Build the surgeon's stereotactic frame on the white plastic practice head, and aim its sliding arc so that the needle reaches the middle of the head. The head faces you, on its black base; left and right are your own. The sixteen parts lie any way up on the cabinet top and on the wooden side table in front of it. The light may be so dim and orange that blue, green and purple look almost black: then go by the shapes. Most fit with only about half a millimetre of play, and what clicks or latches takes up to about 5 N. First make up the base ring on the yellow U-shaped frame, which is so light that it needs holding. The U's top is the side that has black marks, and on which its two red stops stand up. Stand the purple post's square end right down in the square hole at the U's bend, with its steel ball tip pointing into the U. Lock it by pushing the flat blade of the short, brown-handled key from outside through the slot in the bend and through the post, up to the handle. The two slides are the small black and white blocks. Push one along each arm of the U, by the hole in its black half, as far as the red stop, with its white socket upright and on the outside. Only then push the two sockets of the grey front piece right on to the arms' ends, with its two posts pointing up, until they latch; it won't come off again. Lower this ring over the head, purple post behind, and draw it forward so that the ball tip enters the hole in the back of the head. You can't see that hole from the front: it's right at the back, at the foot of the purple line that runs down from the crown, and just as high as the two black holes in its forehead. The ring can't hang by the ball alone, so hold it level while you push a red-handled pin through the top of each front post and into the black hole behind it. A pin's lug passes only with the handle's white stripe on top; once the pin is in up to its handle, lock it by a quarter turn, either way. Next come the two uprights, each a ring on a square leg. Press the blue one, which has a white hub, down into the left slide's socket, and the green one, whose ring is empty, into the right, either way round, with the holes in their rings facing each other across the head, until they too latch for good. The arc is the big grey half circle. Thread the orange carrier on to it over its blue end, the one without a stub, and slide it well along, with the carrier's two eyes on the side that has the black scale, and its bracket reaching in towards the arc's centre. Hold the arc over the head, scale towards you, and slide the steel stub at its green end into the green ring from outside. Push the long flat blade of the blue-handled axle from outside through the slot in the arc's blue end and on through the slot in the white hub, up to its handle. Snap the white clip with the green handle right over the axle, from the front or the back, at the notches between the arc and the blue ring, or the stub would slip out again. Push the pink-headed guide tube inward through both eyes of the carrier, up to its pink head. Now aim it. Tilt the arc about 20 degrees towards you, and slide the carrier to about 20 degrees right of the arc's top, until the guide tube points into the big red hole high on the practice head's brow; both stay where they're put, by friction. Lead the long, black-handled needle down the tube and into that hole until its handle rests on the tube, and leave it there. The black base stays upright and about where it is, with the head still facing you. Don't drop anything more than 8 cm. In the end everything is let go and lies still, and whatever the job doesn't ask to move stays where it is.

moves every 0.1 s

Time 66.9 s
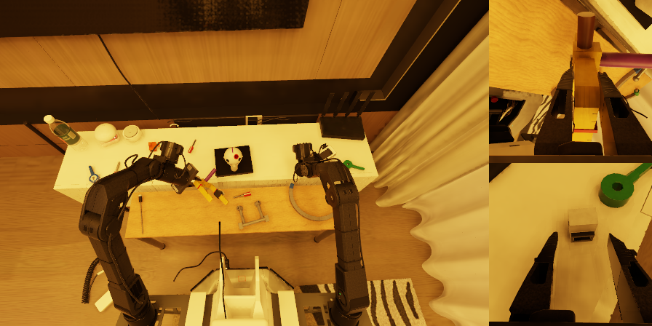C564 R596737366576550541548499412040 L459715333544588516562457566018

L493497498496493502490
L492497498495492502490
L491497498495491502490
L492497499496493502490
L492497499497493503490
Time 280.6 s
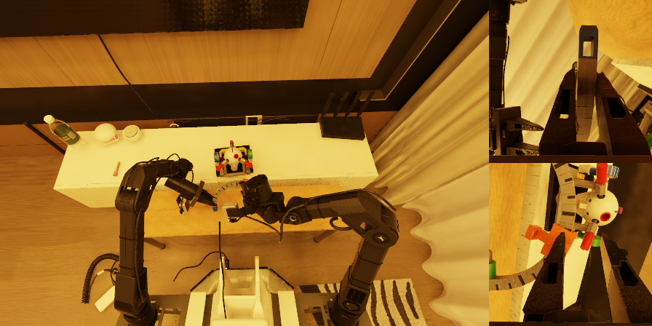C564 R500693321458564564477424561028 L476727317585542467506554584014

R482517499507490488500
R486516499504493491500
R489513501502497495500
R492510505501498497500
R493509505
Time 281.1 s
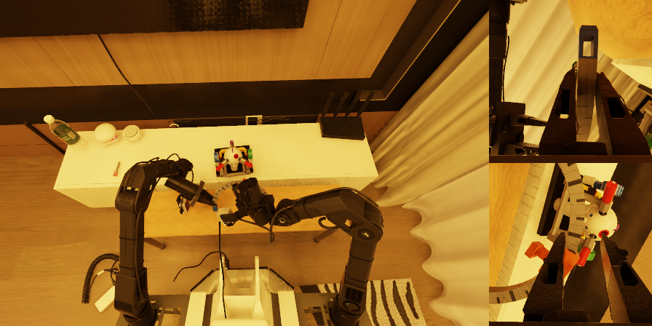C564 R495698322460565565464424554028 L476727317585542467506554584014

R495509505501499499500
R495508505
R495508504500499498500
R495509504
R495507503500499498500
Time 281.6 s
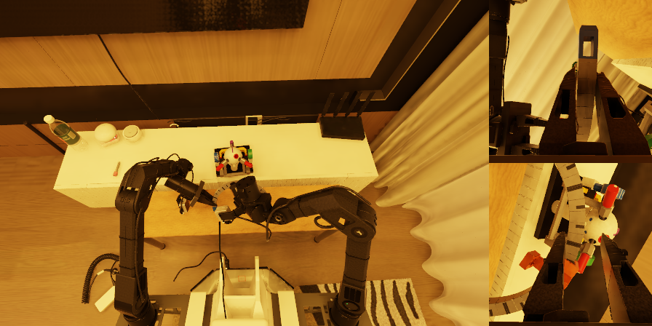C564 R493701324460564565463424552028 L476727317585542467506555584014

R497505501
R498503500
R498502500
R498502500
R499502500
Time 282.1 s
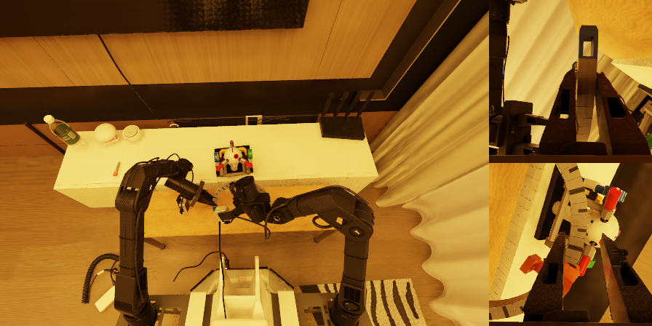C564 R493702325460565565462424552028 L476727317585542467506555584014

hold
hold
hold
R498505504500499501500
R496509508
R497512509
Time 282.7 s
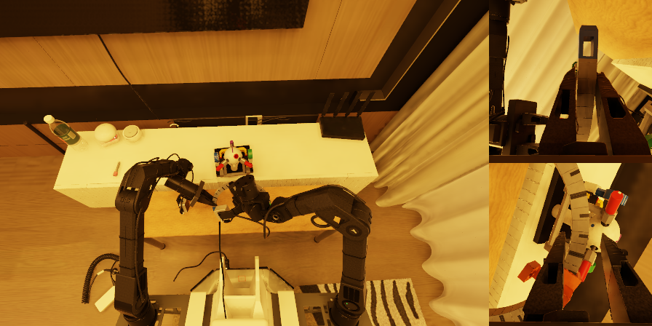C564 R492703326459564565461424552028 L476727317585542467506555584014

R498509506
R498507505
R497505505
R496505506
R497505504
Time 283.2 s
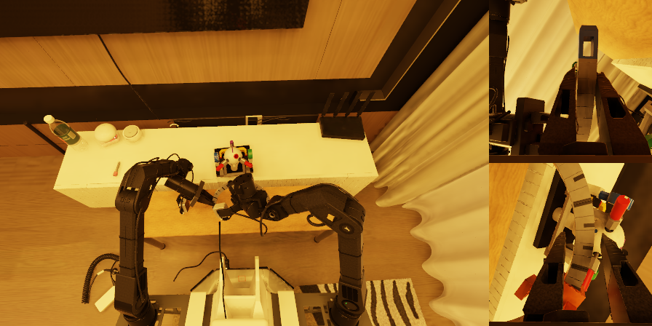C564 R491707329459565565461424552028 L476727317585542467506555584014

R497505505
R497505505
R498503503500500501471
R499502501499500501471
R500500500500500500483
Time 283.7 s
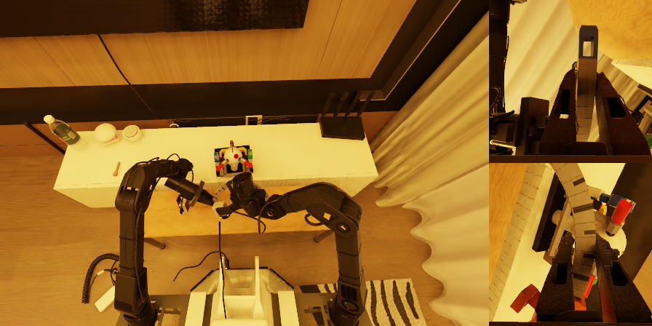C564 R490708330459565564462424552017 L476727317585542467506555584014

R500500500500500500483
R499500500500500500483
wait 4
L500500500500500500514
L500501500500500500513
L500501500500500500510
R501498500
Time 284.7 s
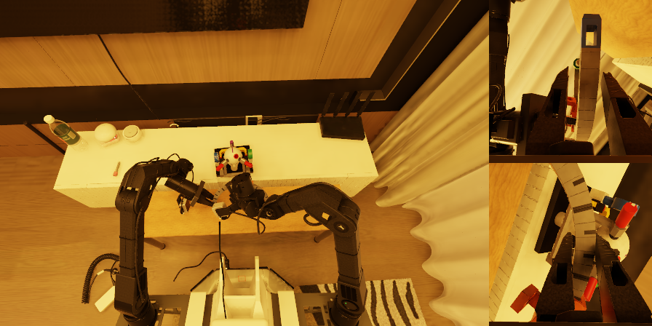C564 R489710330459566564460425552017 L476727317585541467506555583025

R501497501
R501497501
R501497501 L493498503
R501497501 L487494505
R501498501 L476490509500500501500
L469488511500501502500
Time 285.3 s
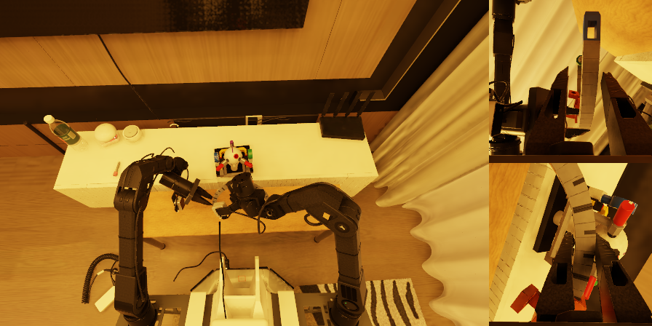C564 R489709330459565564461424552017 L470723319584542466508554584025

L478493509
R497490507501500501490 L479494499501502508500
R493480514502499502490 L473493488503506514500
R494481513503500502490 L480491491503504510500
R495479516503500503490 L485492493503503508500
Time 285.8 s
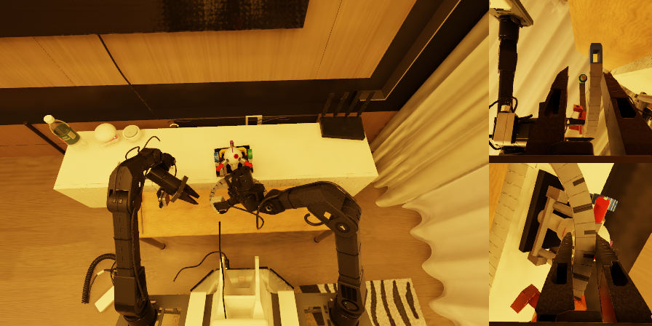C564 R488704334458563565463422551017 L459720318576554464504552586025

R494476518503498502490 L485499489502505510500
R493469524505499503490 L483499487501505511500
R496469526506499503490 L484497489502505511500
R497471525506499503490 L484499489503505511500
R498473525505499503490 L484500490503504511500
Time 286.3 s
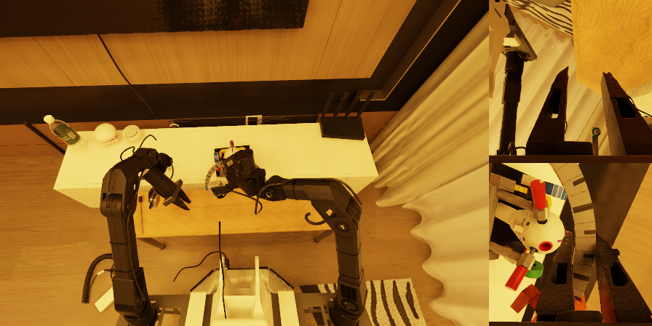C564 R485688345453554569466416542017 L451721312559570459503549587025

R499475526506498503490 L484501492503504511500
R501475529508499503490 L483502494504504512500
R503477529508499503490 L484502494504504512500
R504482531509499503490 L484502496504504511500
R506487534511499502490 L483503497504504512500
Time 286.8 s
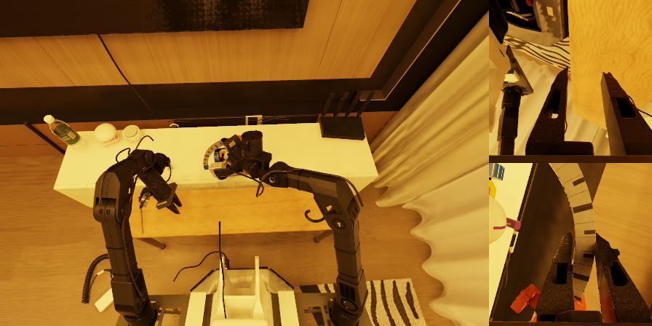C564 R486675358447541574470409528017 L442723309539583460500543590025

R507490534511499502490 L484503498504503511500
R508506529509499501490 L481503501504504513500
R508518524508500500490 L477504503505504516500
R505519514504500499490 L476505508506504517500
R501515504 L475504511507504517500
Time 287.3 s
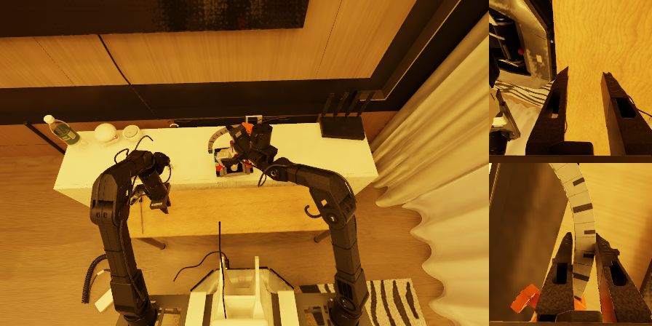C564 R489677369445529578472405516017 L430725311511593465496536593025

R498508500 L475505515507504517500
R499501501 L475505519507503517500
L476506523507503517500
L476508525506503518500
L477508527506503517500
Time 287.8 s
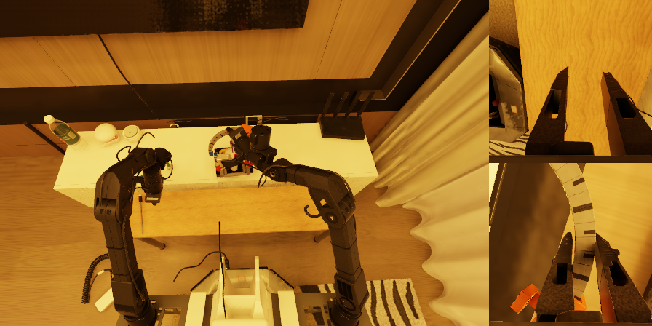C564 R489678369445530578471406516017 L416728320478595476493523597025

L477508529506503517500
L486505519504502510500
L487506519503501510500
L481506525504502515500
L486506520503502510500
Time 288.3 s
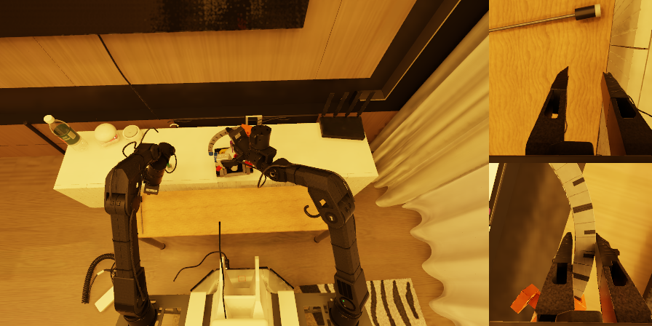C564 R489678369445530578471406516017 L407730332456588484494514599025

L486508519503501510500
L480507525505501515500
L485507520503501511500
L486511519502501511500
L481509524504502515500
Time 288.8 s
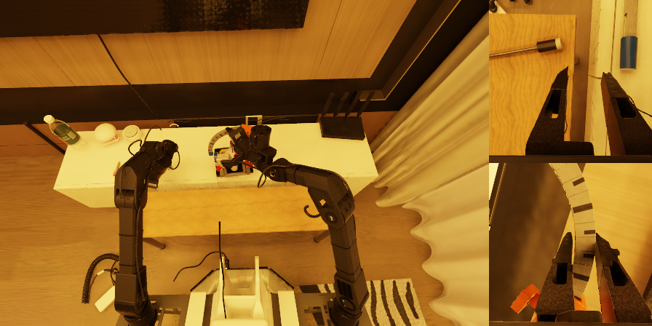C564 R489678369445530578471406516017 L399732342437577491495507600026

L486509518503501510500
L487511514502500509500
L485508515502501510500
L486509515502501510500
L489509512502500508500
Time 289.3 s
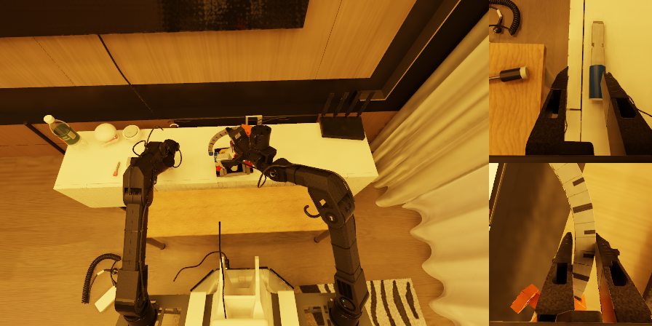C564 R489678369445530578471406516017 L392736349424565495496502600026

L491508508501500505500
L492507506501500504500
L492505505501500504500
L493505504501500503500
L493506503501500503500
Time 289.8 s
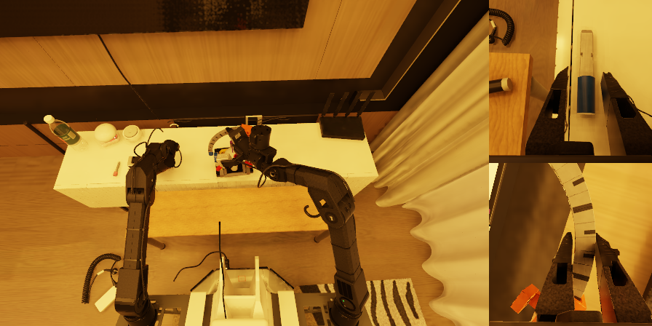C564 R489678369445530578471406516017 L389739352420560497496500600026

L493505503501500503500
L494506502500500503500
L496505500
L498504500
hold
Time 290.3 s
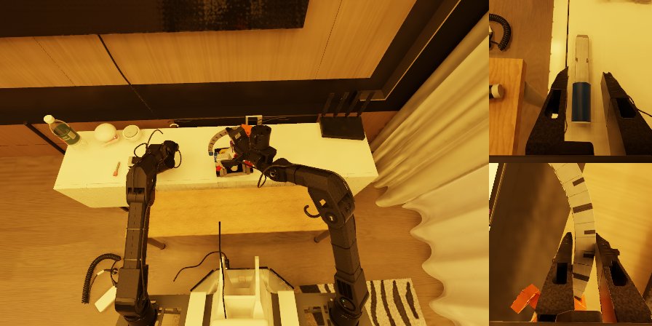C564 R489678369445530578471406516017 L387740353418557497496499600026

hold
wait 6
L494504500500500499500
L488509499500501498500
L490507497
L491504497
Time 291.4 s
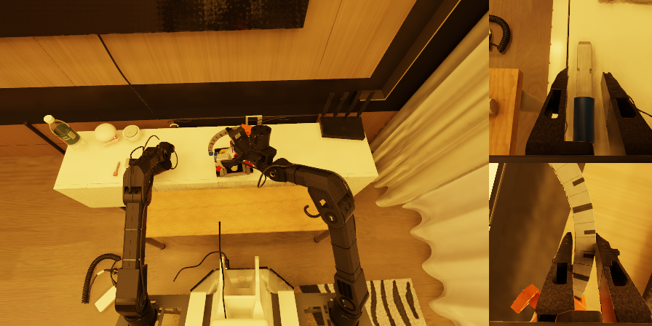C564 R489678369445530578471406516017 L383743353419558497497500600026

L492504499
L493505499
L493504498
L494504499
L494504499
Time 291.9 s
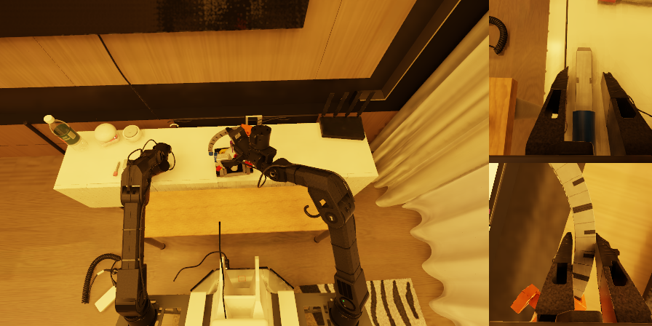C564 R489678369445530578471406516017 L380746353419558498497500600026

L496502499
L496502499
L496504499
L497502499500500500475
L499501498500500500475
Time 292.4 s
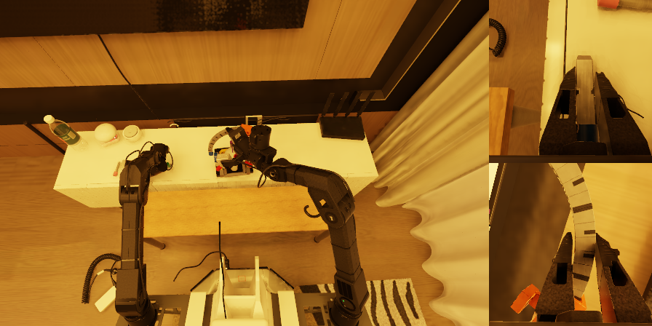C564 R489678369445530578471406516017 L378747353418558498497499600014

L501501499500500499488
L501501498499500499488
L501501499499500499488
L501501498
hold
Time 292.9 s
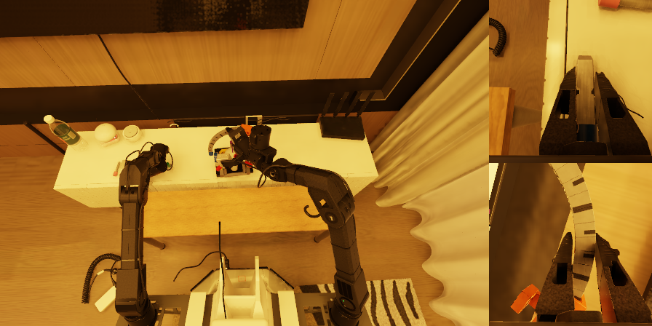C564 R489678369445530578471406516017 L378747353419558498497499600014

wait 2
L501493500
L501486500
L498474511501505500490
L495462524502510500490
L492468533505514501490
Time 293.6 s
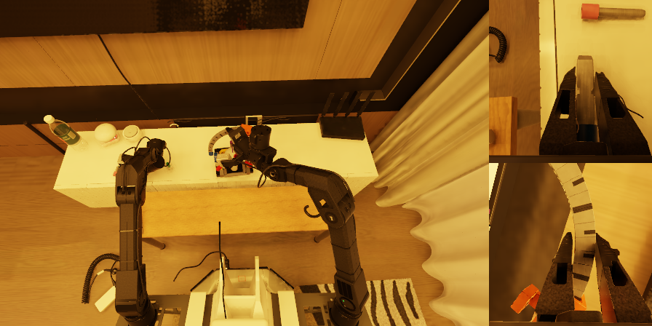C564 R489678369445530578471406516017 L378739357420560505508503600014

L489482537505516503490
L493494521503510502490
L494507513502507503490
L495511514501508504490
L494512515502507503490
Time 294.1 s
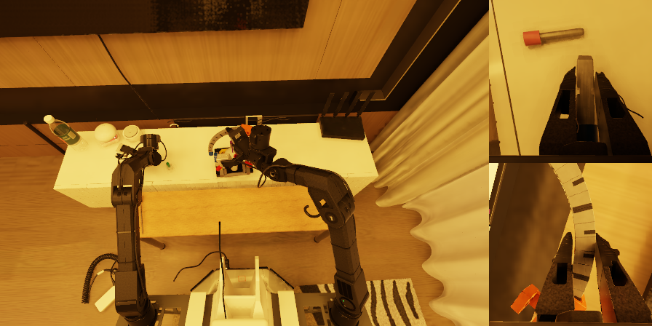C564 R489678369445530578471406516017 L375738368421557522527500596014

L495510510501505502490
L496510504
L498509500
L499507500
L499506500
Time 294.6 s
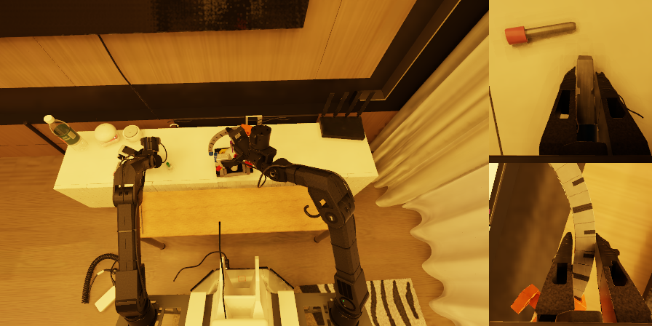C564 R489678369445530578471406516017 L374744370421556526531500595014

L499506500
L499506501
L499506500
L499506500
L499503501
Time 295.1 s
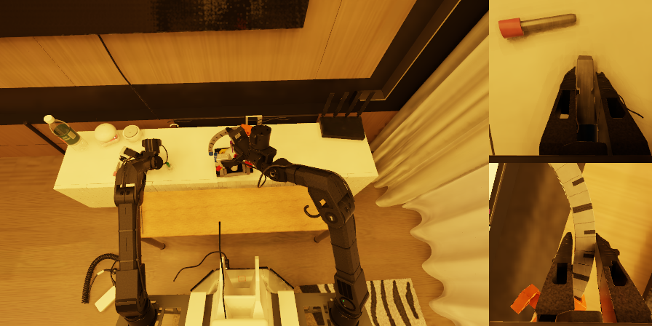C564 R489678369445530578471406516017 L374746370421556526531499595014

hold
hold
hold
L499501500500500501514
L499501499500500501513
L500501499500500501510
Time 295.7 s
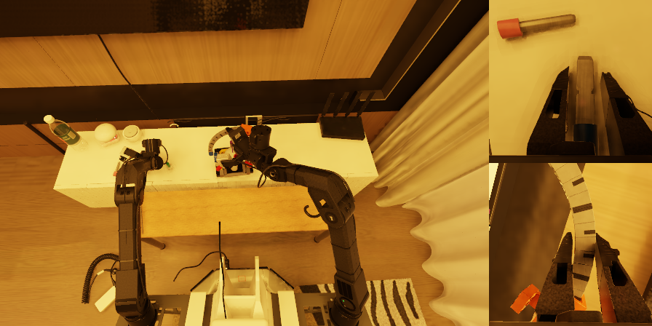C564 R489678369445530578471406516017 L374747371421555526531499595024

hold
hold
hold
L502498499
L504497499
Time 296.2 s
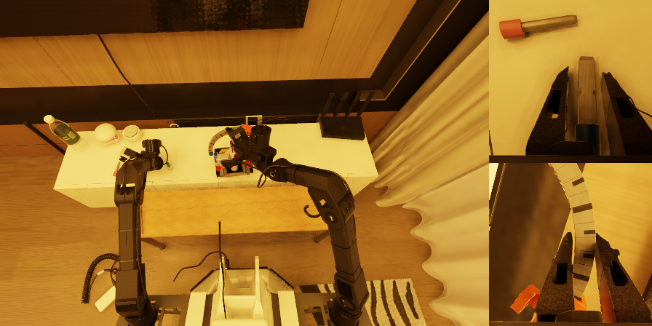C564 R489678369445530578471406516017 L374747370420554526531500595025

L506495498
L508494498
L510492498
L509490498
L511489498
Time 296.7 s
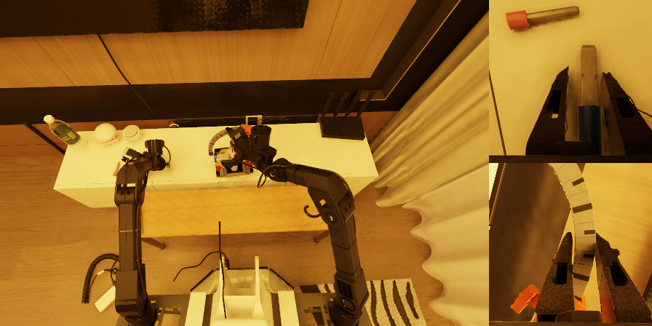C564 R489678369445530578471406516017 L377745369420555526531501595025

L514489498501500499500
L517489498500500498506
L518489497500500498506
L518489498
L516489498501500498500
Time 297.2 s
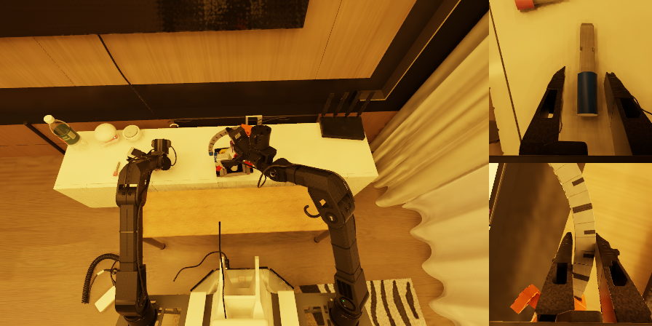C564 R489678369445530578471406516017 L385743366422557525531501595031

L511491499
L508492500
L508492500501500499500
L509491500
L508491501
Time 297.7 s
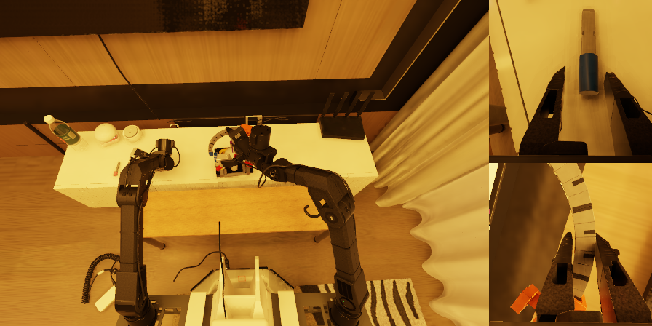C564 R489678369445530578471406516017 L389742365423559524531502595031

L506492502
L506493501501500499500
L507493500501500498500
L506493501
L503494502
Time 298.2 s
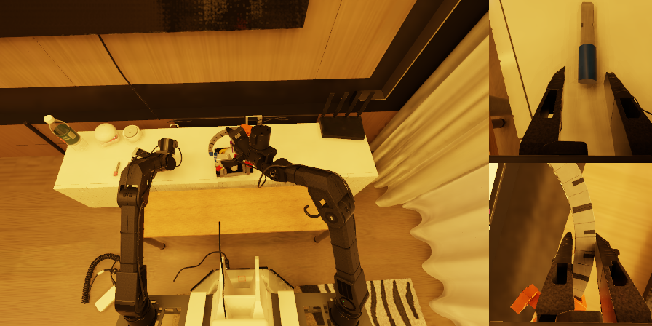C564 R489678369445530578471406516017 L391741364424560524531502595031

L501495502
L501496502
L500496502
L500496502
L500496502
L500497501
hold
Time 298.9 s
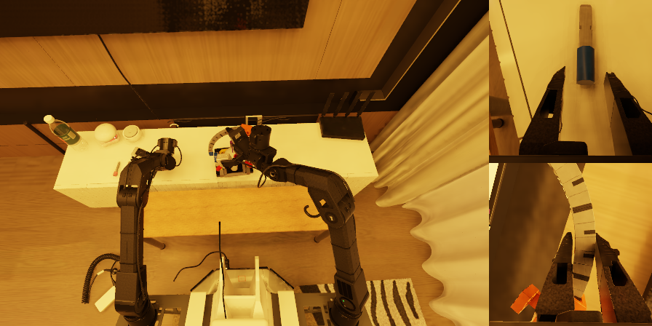C564 R489678369445530578471406516017 L391740364424560524531501595031

hold
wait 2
L494507503
L489513505501500502500
L489513503
L489514500
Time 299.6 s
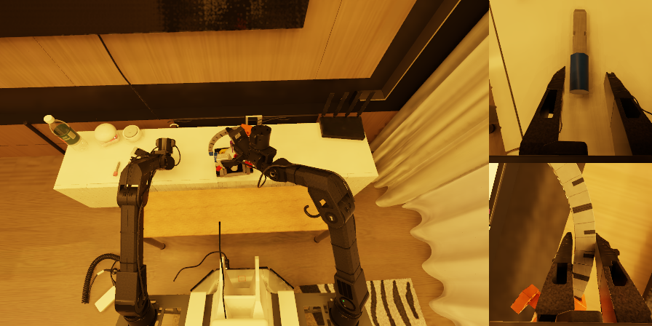C564 R489678369445530578471406516017 L389742367424559526531498595031

L490511501
L490509502
L492508502
L493507502
L493507502
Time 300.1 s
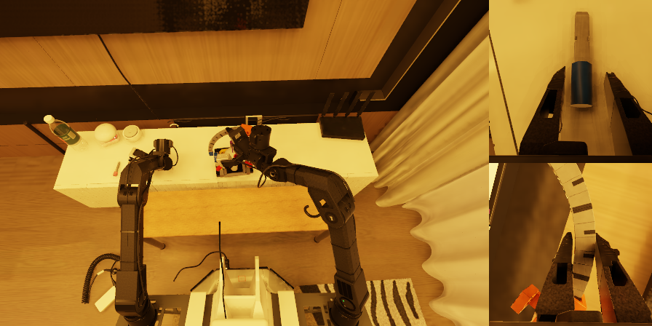C564 R489678369445530578471406516017 L386745367423559526531499595031

L493506501
L494506501
L493506501
L495505501499500500470
L497504500499500500470
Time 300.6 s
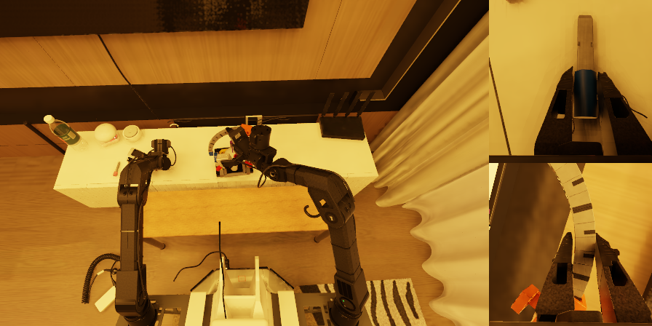C564 R489678369445530578471406516017 L384746368423559526531499595018

L498503500499500500484
L499502499499500500484
L499502499499500501484
L498503498
L499503499
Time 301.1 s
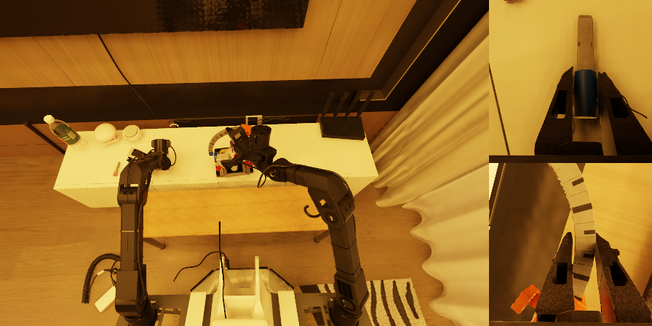C564 R489678369445530578471406516017 L384746368423559526531499595018

L499502499
L499502499
L499502499
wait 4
R497499507494500500490 L500494500
R495499515488500499490 L500487500
R497501515486501499490 L502474502499502498490
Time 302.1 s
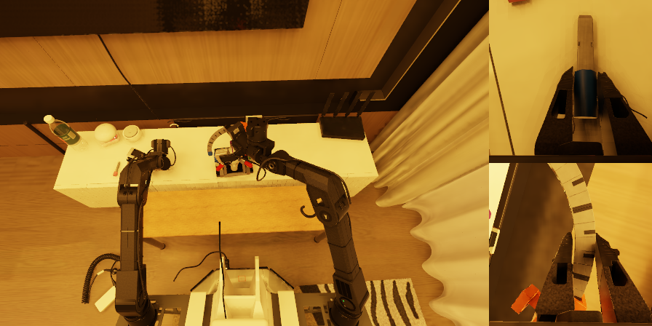C564 R488677372445538574470408526017 L384746367424560524532503595018

R501509511486501499490 L504464505499504497490
R501512506491500498490 L507466512499509496490
R500510503497500498490 L510477515498514495490
R498508500 L512490513497516494490
R499504500 L512496511497516495490
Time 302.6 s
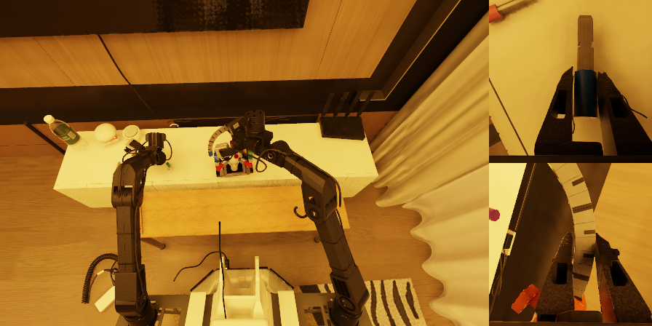C564 R488680374446546570469411535017 L388739372436569534552506585018

R500501500 L512496511497516496490
L512495511498517496490
L512494511499517497490
L512494510500517497490
L514495510500518498490
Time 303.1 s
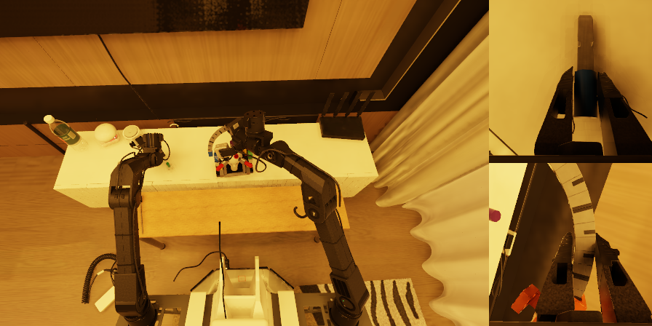C564 R488680374446546570469412535017 L395741377454575547577507563018

L514494509501518499490
L514493509501517499490
L514493509502517499490
L513491509503518500490
L514491507503518500490
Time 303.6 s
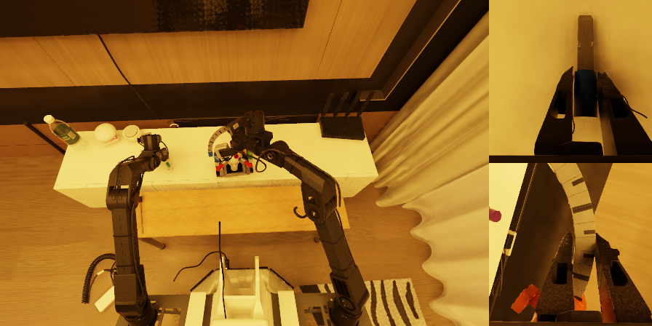C564 R488680374446547570469412535017 L403742381474576559594506534018

L514490507504517501490
L514490507504517501490
L514489505505518502490
L514488505505518502490
L514488504506517502490
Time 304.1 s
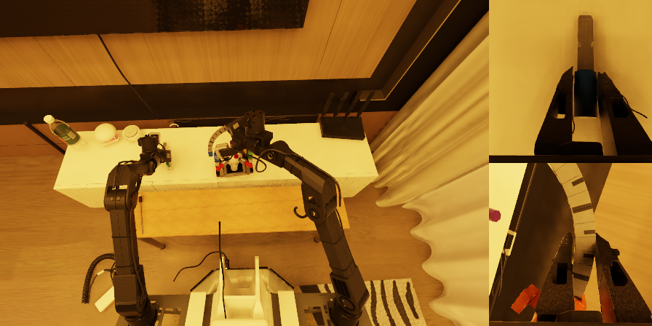C564 R488680374446546570469411535017 L410741383494573568600507501018

L514487504507517503490
L514487502507516503490
L514487502507516503490
L513486501508517504490
L513486501508516504490
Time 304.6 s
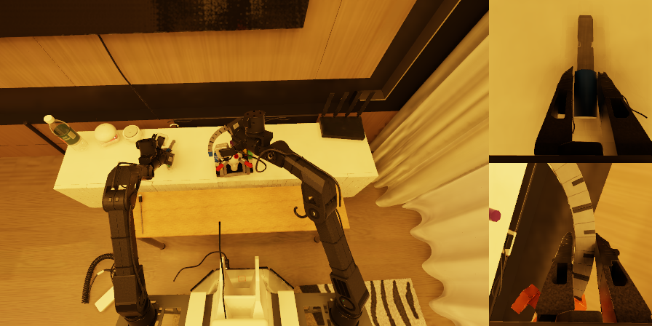C564 R488680374446546570469411535017 L418739384512566574595515471018

L513485500509516504490
L514484499509516504490
L513484498510515505490
L513484497510515505490
L513484496510515504490
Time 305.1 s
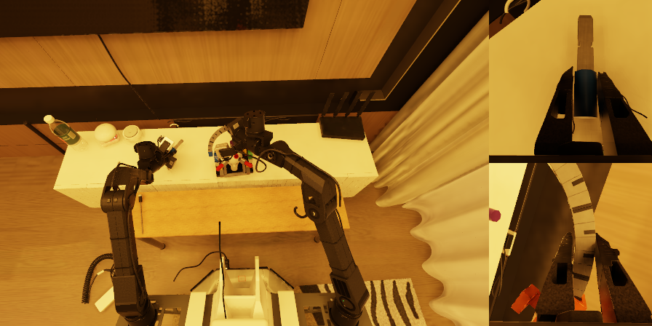C564 R488680374446546570469411535017 L425735382530557577581527448018

L512484496511515505490
L512483495511515505490
L513484494511514505490
L512483494512514505490
L512483493512514505490
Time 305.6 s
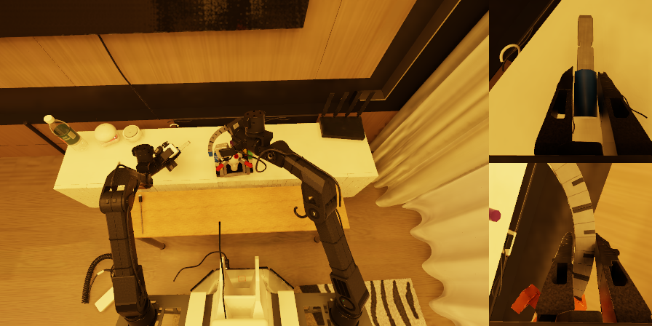C564 R488680374446546570469411535017 L431731379546547575561544435018

L511484492513513505490
L511483491513513505490
L511484490513513505490
L510483490513513505490
L510483489514513505490
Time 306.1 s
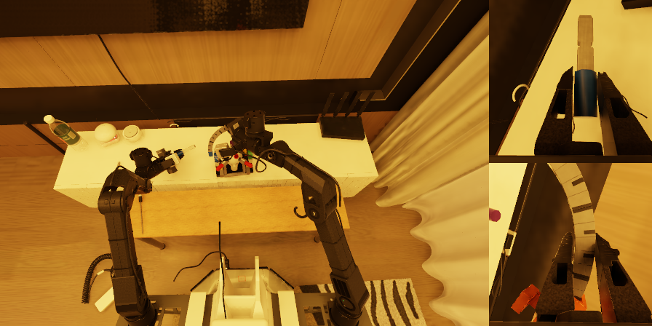C564 R488680374446546570469411535017 L436727374560537571542561433018

L510483488514512505490
L510484487514512505490
L510484487514512505490
L509484487515512505490
L508484487514511505490
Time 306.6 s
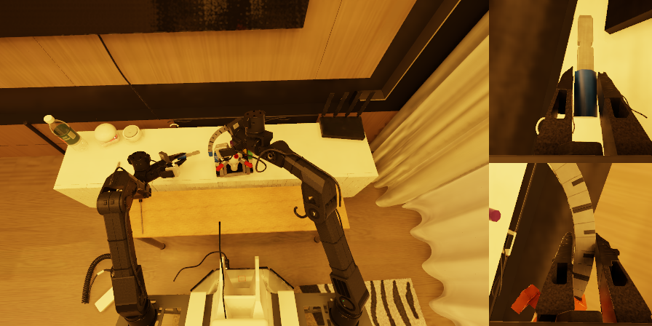C564 R488680374446546570469411535017 L441723368572527563521579442018

L505488491509506503490
L504488493508505502490
L505488492509506502490
L504489492508506502490
L504490493508505502490
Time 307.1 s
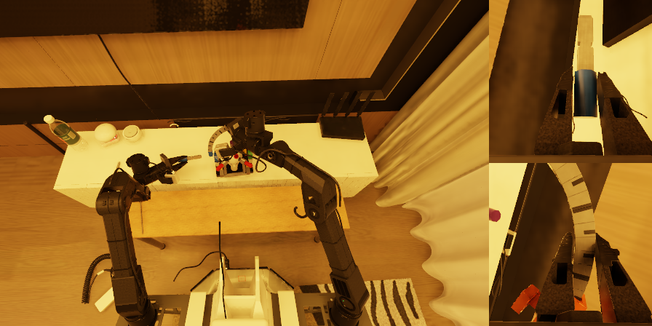C564 R488680374446546570469411535017 L444720363579522557510588453018

L502491497505502501490
L503491496505503501490
L504490495507504502490
L503489494507504502490
L502490496505503501490
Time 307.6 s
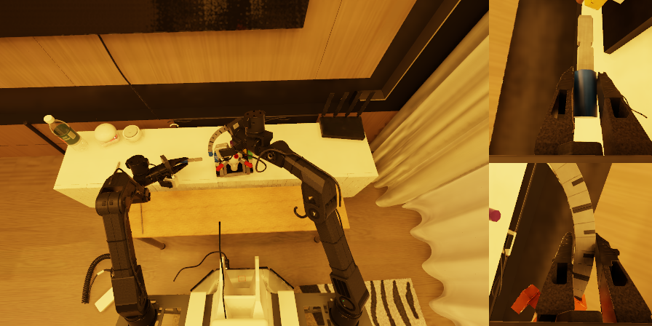C564 R488680374446546570469411535017 L445719360582520554505591459018

L501491499503501500490
L501493500
L501493500
L501494500
L501494500
